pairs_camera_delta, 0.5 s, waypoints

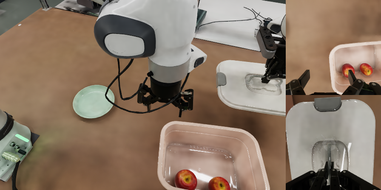R 453 -59 675, -1 60 80, 17 -79 59, 8. L 65 53 550, 7 63 78, 97 12 -19, 88. Camera 733, 0 -61 -79

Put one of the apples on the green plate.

R: position x=+4 y=-4 z=-2 rotation rx=-0.9 ry=-0.4 rz=-1.5 grip=-8 | L: position x=+96 y=+96 z=-38 rotation rx=-0.5 ry=-0.7 rz=-3.2
